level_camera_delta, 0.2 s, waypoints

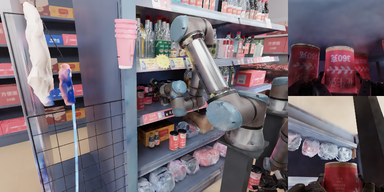R 622 730 721, -86 39 32, -35 0 -94, 65. L 29 290 1048, -55 34 76, -81 0 -58, 63. Camera 702, 0 27 96, 100 1 0

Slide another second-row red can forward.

R500500500500500500459 L500497499500500500460
